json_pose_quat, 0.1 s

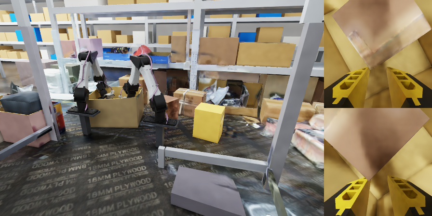R 256 79 99, 14 37 -92, 92 -39 -1, 36. L 310 275 111, -9 -41 -91, -98 22 0, 36. Camera -907 -541 665, 89 25 -38, 28 -96 0
{"right": {"position": [0.256, 0.079, 0.099], "rotation": [0.116, -0.818, -0.540, -0.163], "gripper": 0.036}, "left": {"position": [0.310, 0.275, 0.111], "rotation": [0.167, 0.610, -0.763, 0.136], "gripper": 0.036}}

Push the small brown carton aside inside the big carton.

{"right": {"position": [0.256, 0.104, 0.112], "rotation": [0.134, -0.808, -0.542, -0.189], "gripper": 0.058}, "left": {"position": [0.309, 0.279, 0.126], "rotation": [0.169, 0.631, -0.746, 0.129]}}
